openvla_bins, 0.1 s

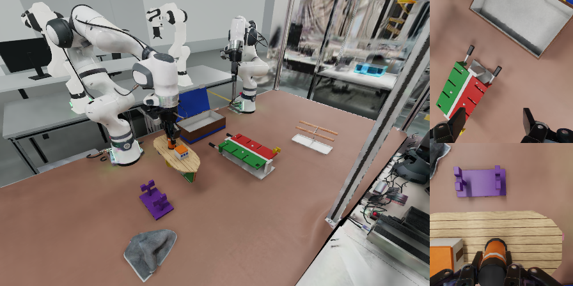R -194 -16 885, -4 80 60, -65 -48 59, 31. L 124 -399 1258, -5 97 24, 20 -23 95, 73. Camera 775, 0 -82 -58

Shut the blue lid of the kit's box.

119 136 125 128 128 128 54 113 120 142 127 141 123 217
